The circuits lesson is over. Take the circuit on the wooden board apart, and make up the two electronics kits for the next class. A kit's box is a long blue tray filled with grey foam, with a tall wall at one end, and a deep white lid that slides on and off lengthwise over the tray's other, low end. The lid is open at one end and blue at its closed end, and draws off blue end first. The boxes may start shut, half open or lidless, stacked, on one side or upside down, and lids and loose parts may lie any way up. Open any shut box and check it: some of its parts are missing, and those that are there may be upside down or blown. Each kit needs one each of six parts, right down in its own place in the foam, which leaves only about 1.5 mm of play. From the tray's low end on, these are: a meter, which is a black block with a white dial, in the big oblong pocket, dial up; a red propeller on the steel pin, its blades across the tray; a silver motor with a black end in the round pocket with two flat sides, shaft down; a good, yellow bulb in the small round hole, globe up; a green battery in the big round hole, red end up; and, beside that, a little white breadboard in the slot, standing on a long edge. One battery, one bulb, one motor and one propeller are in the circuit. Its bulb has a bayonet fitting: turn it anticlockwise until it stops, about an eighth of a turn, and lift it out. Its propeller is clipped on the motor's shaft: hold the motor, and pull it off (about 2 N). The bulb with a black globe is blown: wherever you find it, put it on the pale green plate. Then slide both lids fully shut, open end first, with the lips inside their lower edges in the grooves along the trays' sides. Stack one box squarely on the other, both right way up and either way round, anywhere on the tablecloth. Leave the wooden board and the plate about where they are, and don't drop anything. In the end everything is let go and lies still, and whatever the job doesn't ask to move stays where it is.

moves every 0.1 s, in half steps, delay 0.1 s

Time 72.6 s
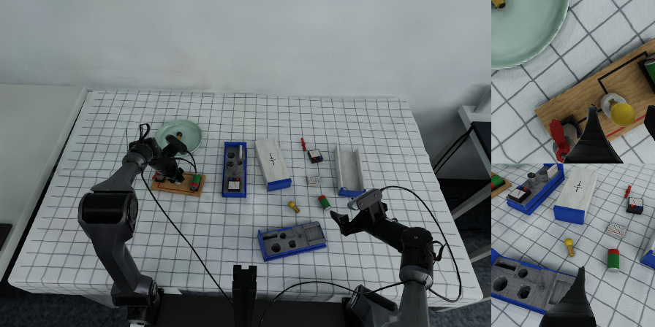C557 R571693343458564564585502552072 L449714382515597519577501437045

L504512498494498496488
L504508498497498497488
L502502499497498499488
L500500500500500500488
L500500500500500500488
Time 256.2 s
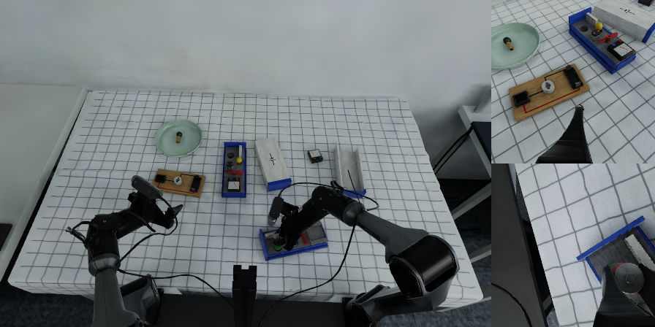C557 R526716324456588482528532590026 L454687343544564562582499443069

R501514506509500500500
R501516502512500501500
R503514497512500501500
R503514497514500502500
R503516497516500501500
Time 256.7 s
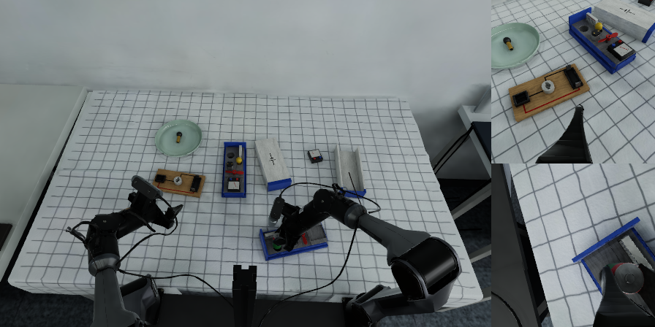C557 R526716325454588488529527592026 L454687343544564562582499443069

R505516496516498501500
R505518496515498500500
R503518497515500500500
R503518497515500500500
R505524496515500500500
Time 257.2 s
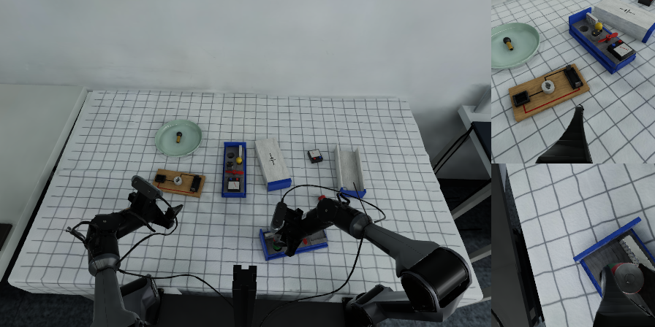C557 R526717324452588496528519594026 L454687343544564562582499443069

R504530494515500500500
R500500500500500500500
R500500500500500500500
hold
R503508497
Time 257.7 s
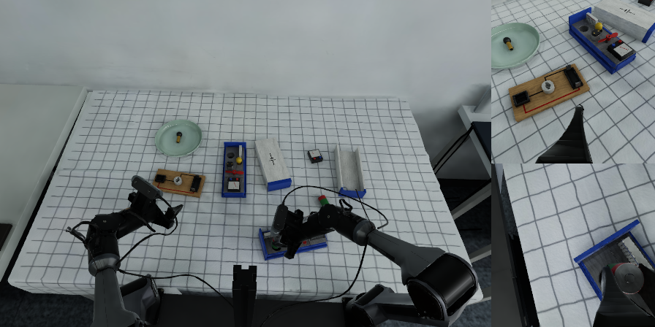C557 R526716325449586502528514595026 L454687343544564562582499443069

R503508497
R503494497
R503482497
R504474498489498494500
R506474499477496489500
R508476498467496486500
R512484497464496484500
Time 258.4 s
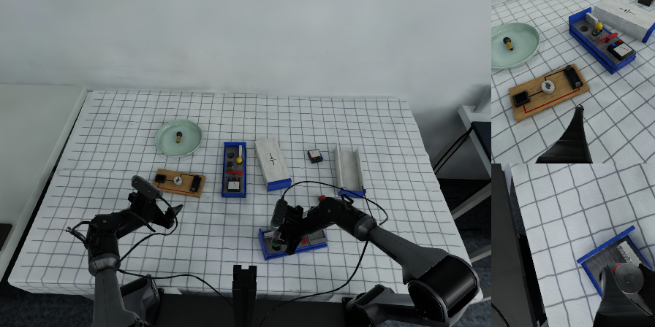C557 R525711325451587496528520594026 L454687343544564562582499443069

R511502495472496487500
R511516495482498491500
R509520496492498493500
R506516499496498495500
R506514499
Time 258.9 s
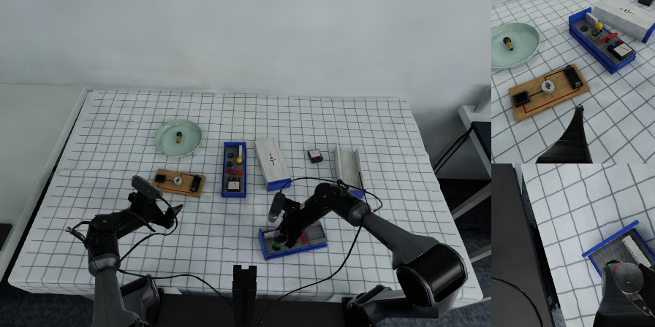C557 R526709324455588484528531591026 L454687343544564562582499443069

R505514497
R505514497
R504512498
R504510498
R504508498
R504504498
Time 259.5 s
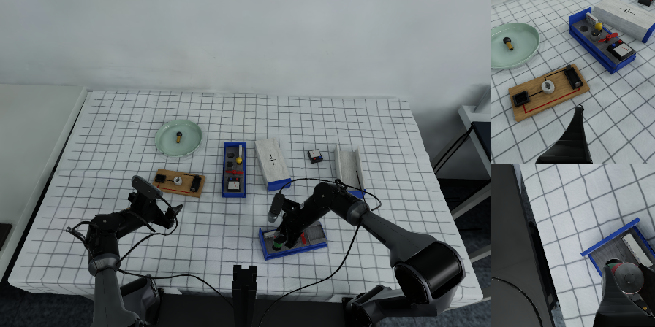C557 R526710324456588483529532591026 L454687343544564562582499443069

hold
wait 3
R499506498499500498500
R500512500500500496500
R497516499
R496516502500502496500
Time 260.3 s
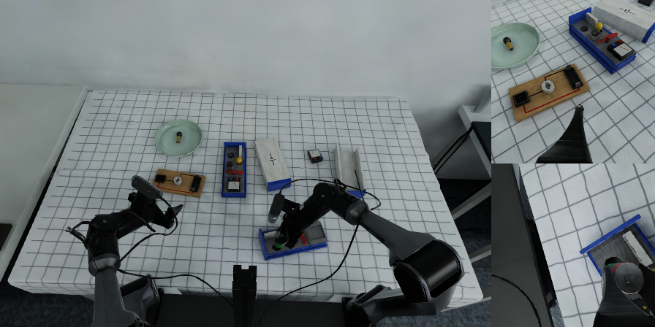C557 R527712324458589482528532591026 L454687343544564562582499443069

R495516503
R494514505501502497500
R494516505
R495516504
R495514504
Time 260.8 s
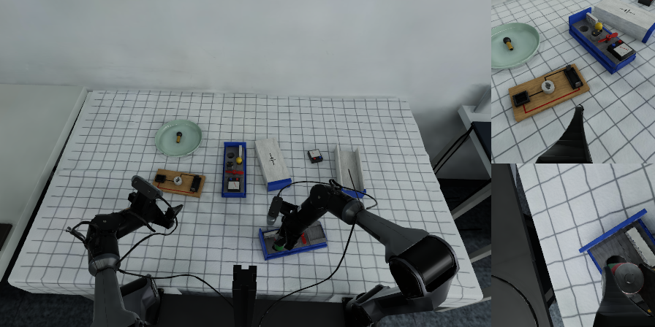C557 R527715323460590480529532590026 L454687343544564563582499443069

R495512504
R493510503
R493508503
R492506506
R493504508
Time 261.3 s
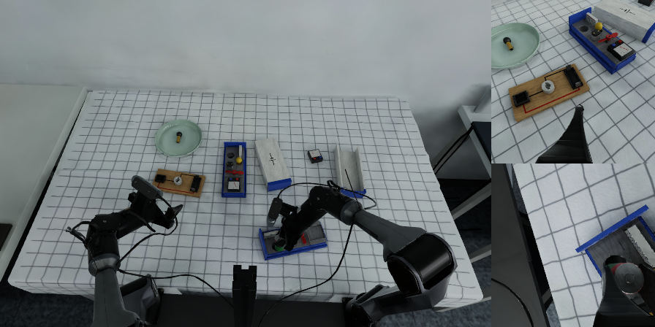C557 R528717323461590481529532590026 L454687343544564562582499443069

R493504510
R492504512
R492506512507502501500
R493506510510502502500
R495508509514502502500
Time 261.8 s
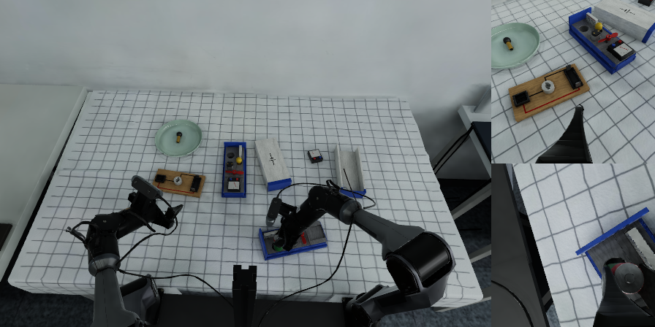C557 R527717324460590481529532590026 L454687343544564562582499443069

R498508505514502502500
R499506503516500501500
R502504499516500501500
R501502497517500503500
R502500499517500503500
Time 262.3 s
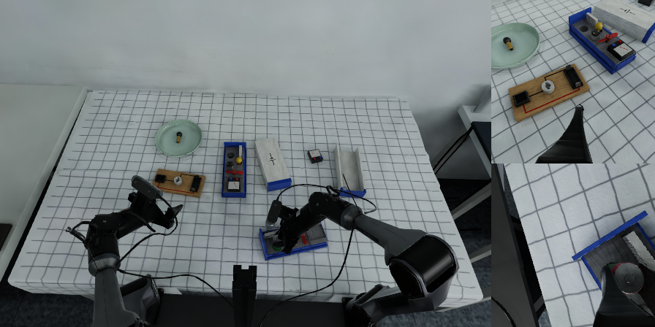C557 R527719324459590489529525592026 L454687343544564563582499443069

R502500499515500504500
R501500497514500502500
R501500497514500502500
R501500497515500504500
R501506497515500504500
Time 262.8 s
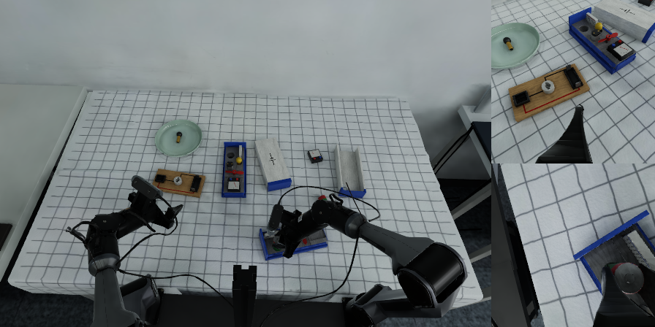C557 R527719324457590496528517594026 L454687343544564563582499443069

R501510497515500504500
R501512497515500504500
R501514497514502502500
R501516497514502502500
R501516497514502502500
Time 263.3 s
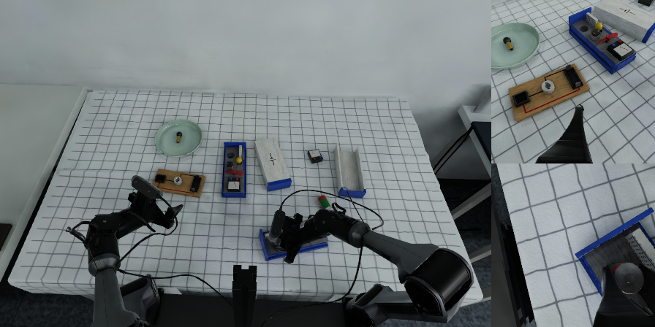C557 R527722323455589503527510596026 L454687343544564563582499443069

R501516497514502502500
R501514497515502504500
R499506498511502504500
R498502501505502502500
hold
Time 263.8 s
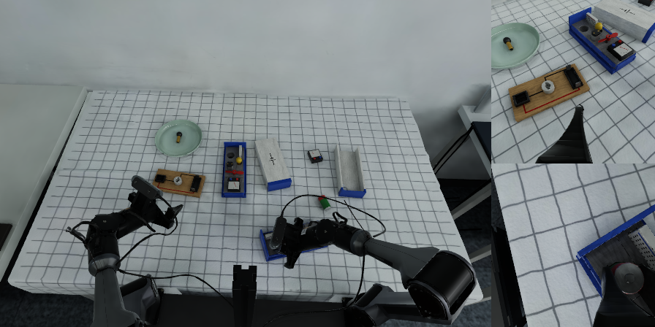C557 R527724322454588510527504596026 L454687343544564563582499443069

hold
hold
R498502501503502501514
R498502501503502501508
hold
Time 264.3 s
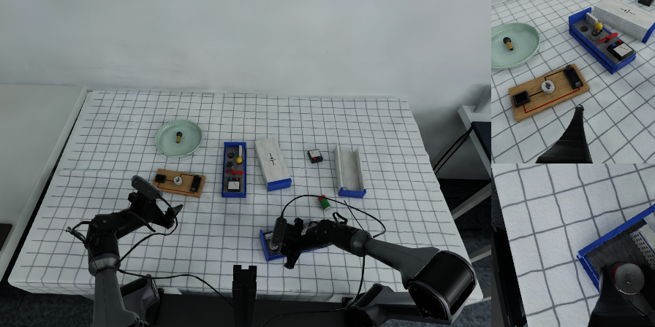C557 R527725322454588510527503596035 L454687343544564563582499443069

R497500503
hold
hold
R508484498
R517470494
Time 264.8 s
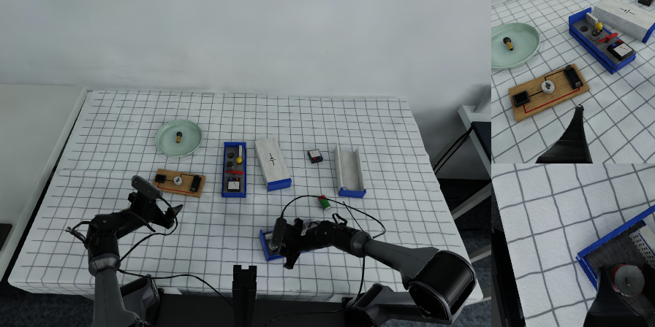C557 R527724322454588511528502596034 L454687343544564563582499443069

R528454494
R533444496497502499500
R543444511496512495500
R549448526495520494500
R559460541493532490518
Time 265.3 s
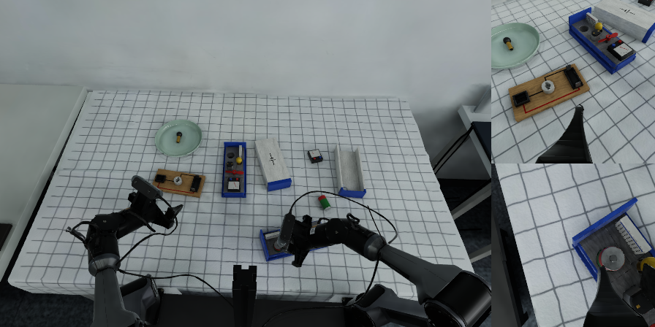C557 R534716323456589511533504594034 L454687343544564563582499443069

R566468551492538488518
R566476558492544488510
R565482560492544488500
R565492560492544488500
R565500560491546489500
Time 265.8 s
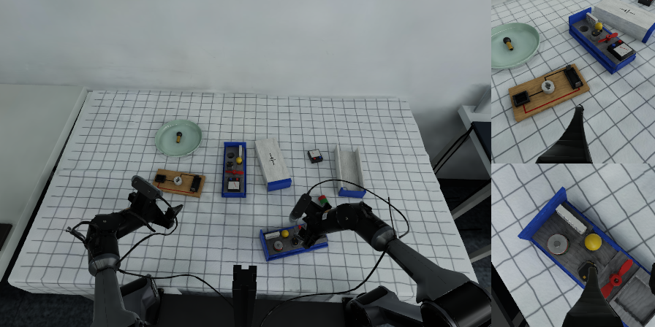C557 R545712334466592518556505583052 L454687343544564563582499443069

R566508562491546489500
R568510561490546492500
R570514560491546491500
R570518560491546491500
R551512543495532494500
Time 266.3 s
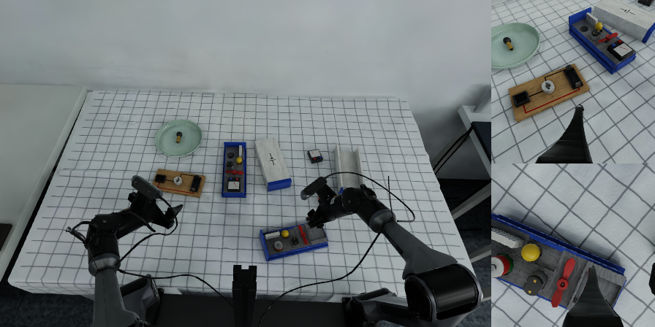C557 R559716347479596519581506558052 L454687343544564563582499443069

R545514541497528495500
R543514540500524496500
R543516542500526496500
R539512537500522496500
R532510531502518495500
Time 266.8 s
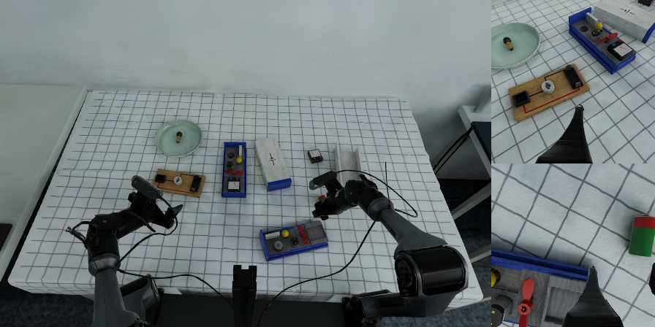C557 R566720352485597518589506544052 L454687343544564563582499443069

R528510527503514497500
R524508524503512497500
R521506521503510497500
R518504520503508497500
R518504520504508498500
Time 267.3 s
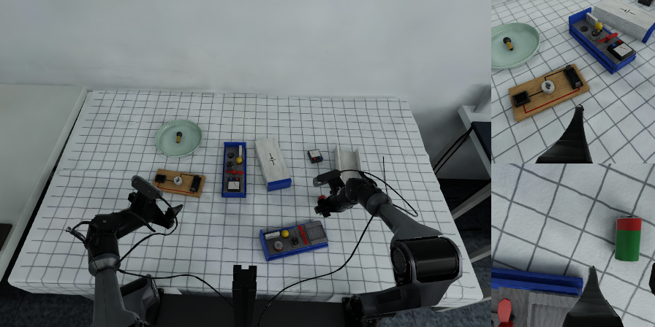C557 R570724355488598518593504537052 L454687343544564563582499443069

R518504520504508498500
R516502519504508498500
R511498515502506499500
R510494513
R509494514
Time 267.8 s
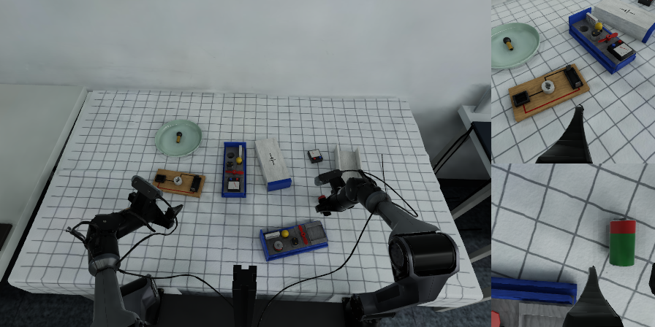C557 R572725357489598518594504534052 L454687343544564563582499443069

R507494510
R509494509
R508494507
R504496505
R503500501
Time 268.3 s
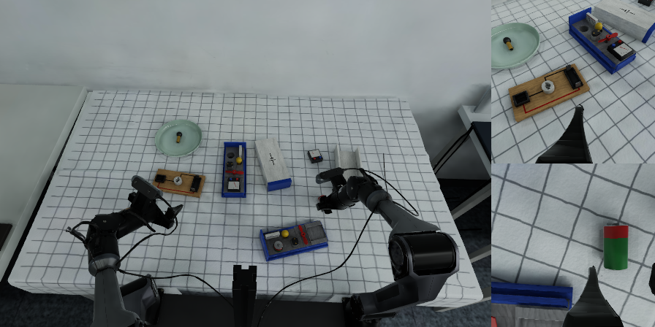C557 R573725358489597520594503533052 L454687343544564563582499443069

hold
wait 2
R500512500
R503524501
R503522501
R501522502
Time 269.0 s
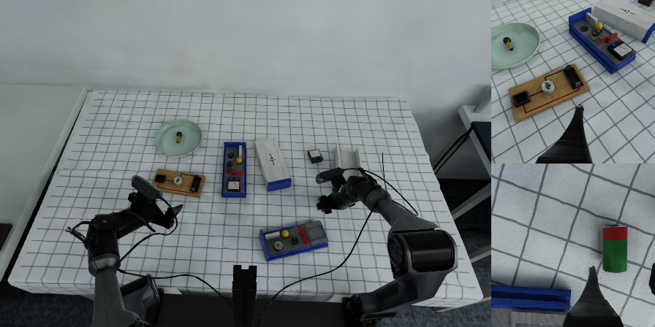C557 R573727359490598519595503532052 L454687343544564563582499443069

R499522503
R496522502
R496520502
R496518500
R494520501
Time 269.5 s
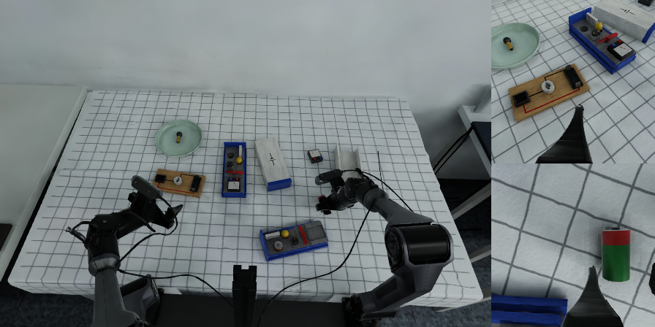C557 R574730360491598519595503533052 L454687343544564563582499443069

R494520501
R496514500
R495508498
R494506496503498501494
R494506496501498502494
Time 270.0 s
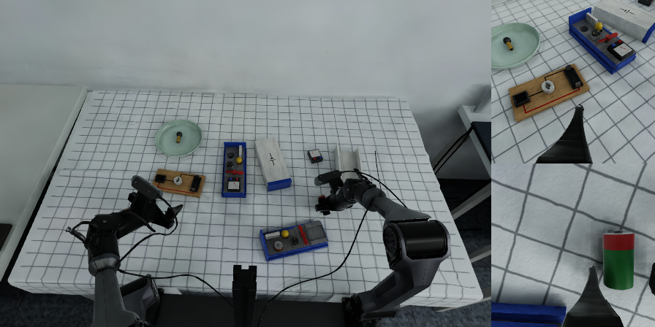C557 R574732360491598520595503533050 L454687343544564563582499443069

R494504496501498502488
R494504496500498500488
R497504497500500500488
R499502498500500500488
R499500498500500500488
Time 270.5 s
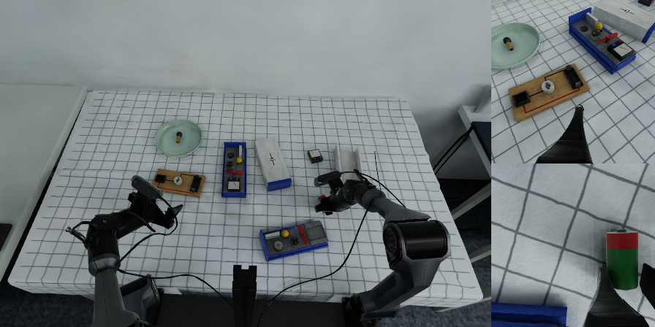C557 R573732360490598520594503533031 L454687343544564563582499443069

R499500498500500500488
R499500498500500500488
R499500498500500500494
R499500498500500500494
R499500498500500500494
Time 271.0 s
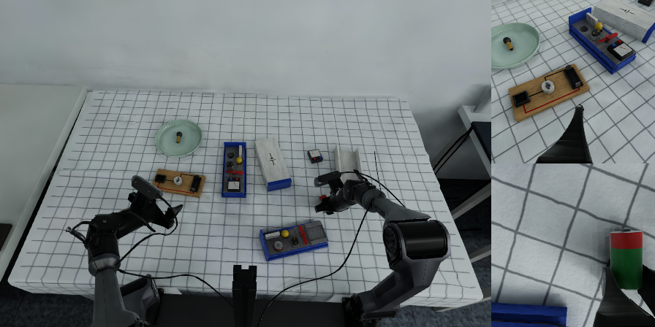C557 R573733360490597520594503533026 L454687343544564563582499443069

R499500498500500500504
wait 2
R499486498 L521498517490502493500
R499470498 L542498534479502488500
R495452503503498501500 L553494553471500485494
R492438512 L553494562468496484494
R493440519507498501500 L539496550475496489488
